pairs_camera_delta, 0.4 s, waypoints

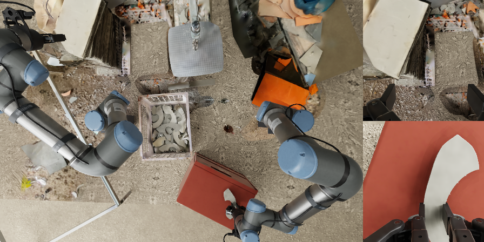R 327 520 1073, 7 0 100, -100 1 7, 23. L -558 -368 768, 6 -48 88, 100 -1 -8, 88. Camera 1437, -7 0 -100

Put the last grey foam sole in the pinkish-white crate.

R: position x=-133 y=-55 z=+7 rotation rx=-0.1 ry=+0.4 rz=+1.6 grip=-23
